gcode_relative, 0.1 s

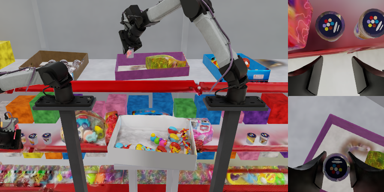R 440 110 478, 68 42 -60, 53 -85 1, 45. L 204 705 26, 78 -9 -62, -11 -99 1, 60. Camera -697 13 763, 90 1 -44, 1 -100 0

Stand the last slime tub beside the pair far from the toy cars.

T1 G91 G1 X-4.1 Y-14.0 Z4.5 A0.2 B-0.2 C0.2 S33.8
T2 G91 G1 X-5.3 Y0.4 Z11.6 A-0.1 B0.0 C0.0 S60.3
